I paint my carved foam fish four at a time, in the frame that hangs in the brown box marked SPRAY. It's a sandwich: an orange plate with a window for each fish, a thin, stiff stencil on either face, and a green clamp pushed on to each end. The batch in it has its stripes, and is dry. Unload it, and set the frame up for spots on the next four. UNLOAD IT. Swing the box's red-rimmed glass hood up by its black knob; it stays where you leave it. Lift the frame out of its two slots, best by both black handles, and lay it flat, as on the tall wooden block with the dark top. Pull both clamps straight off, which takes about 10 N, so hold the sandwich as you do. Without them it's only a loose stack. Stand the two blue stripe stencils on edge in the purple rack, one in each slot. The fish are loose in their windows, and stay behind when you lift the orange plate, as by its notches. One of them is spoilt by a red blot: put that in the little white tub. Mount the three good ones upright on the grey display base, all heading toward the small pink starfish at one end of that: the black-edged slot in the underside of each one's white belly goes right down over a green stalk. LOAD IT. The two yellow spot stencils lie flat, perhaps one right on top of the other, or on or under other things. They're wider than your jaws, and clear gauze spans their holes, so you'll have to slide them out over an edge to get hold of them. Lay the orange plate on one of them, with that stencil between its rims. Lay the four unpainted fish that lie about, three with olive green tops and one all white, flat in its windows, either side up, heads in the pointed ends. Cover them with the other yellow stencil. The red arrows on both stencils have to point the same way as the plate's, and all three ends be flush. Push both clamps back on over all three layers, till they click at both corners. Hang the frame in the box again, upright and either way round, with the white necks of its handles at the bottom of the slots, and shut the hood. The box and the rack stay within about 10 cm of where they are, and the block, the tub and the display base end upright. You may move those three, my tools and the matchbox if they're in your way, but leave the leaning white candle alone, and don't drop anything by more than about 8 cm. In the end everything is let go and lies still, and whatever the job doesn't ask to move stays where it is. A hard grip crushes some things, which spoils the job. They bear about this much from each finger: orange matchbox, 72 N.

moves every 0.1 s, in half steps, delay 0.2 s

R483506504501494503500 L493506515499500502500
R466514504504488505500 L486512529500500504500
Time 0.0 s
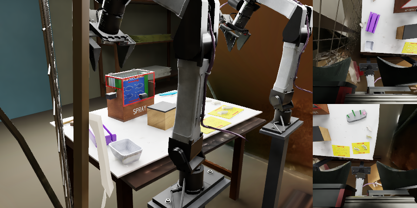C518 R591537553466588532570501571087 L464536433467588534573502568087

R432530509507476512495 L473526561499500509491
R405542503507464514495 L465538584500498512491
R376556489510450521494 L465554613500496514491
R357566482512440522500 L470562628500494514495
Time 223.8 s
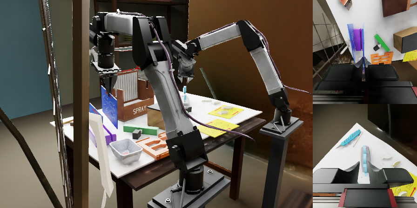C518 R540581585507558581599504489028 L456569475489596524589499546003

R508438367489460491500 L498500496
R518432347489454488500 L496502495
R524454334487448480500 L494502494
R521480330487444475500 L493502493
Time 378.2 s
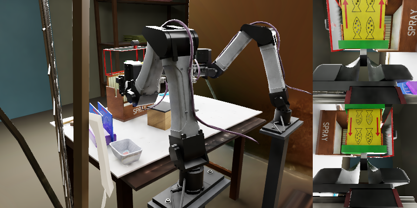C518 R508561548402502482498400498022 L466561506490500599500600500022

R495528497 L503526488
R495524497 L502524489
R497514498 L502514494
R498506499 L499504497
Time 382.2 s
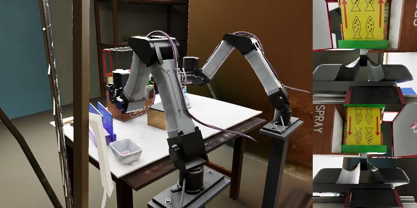C518 R495571558402501482499400498022 L454572515488502599500600498022

R498492503 L498490503
R499496502 L497494501
hold
hold
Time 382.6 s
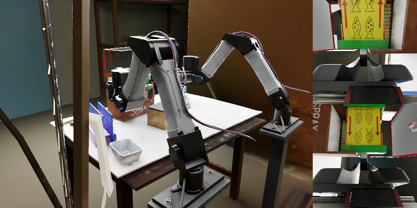C518 R495570559402500482500400497022 L454570516489501599499600499022

hold
R497502498 L496500502
R493504496499502502490 L495502504499500502490
R493504496 L495502504
R496504495 L496502502
R494502494
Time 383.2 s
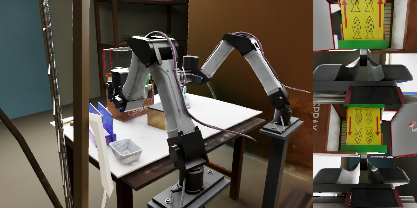C518 R495570559402500482500400497022 L454570516490501599498600499022

R495500492
R495500492
R495500492
R495500492
R497502493
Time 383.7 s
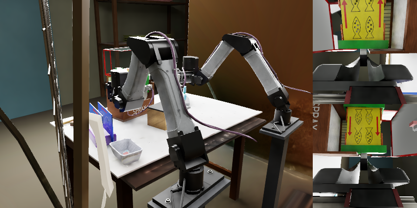C518 R495570559402500482501400497022 L453570516490501599497600499022

R498502496
hold
L503502502
hold
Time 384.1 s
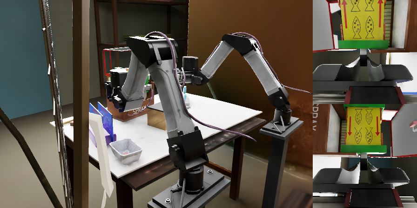C518 R494570559401499483501400497022 L453570516489501599497600499022

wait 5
R500506496 L503506502
R500510496 L503510502498498499490
R502518497498500496490 L504518500
R505522496 L508524498497498498490
R506528494496500495490 L508528498495498497490
R509532494496498495490 L512532496495498497490
R507536497494498494490 L509536497493500496490
